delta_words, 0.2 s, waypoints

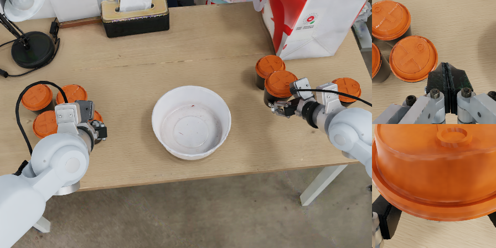R 267 878 533, -31 65 70, 91 0 41, 67. L -233 822 417, -3 76 64, 100 0 5, 0. Camera 1004, 0 89 45, 100 0 0

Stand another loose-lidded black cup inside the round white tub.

R left 32 up 15 near 5 ccw 6 close 10 L right 10 down 1 away 2 cw 6
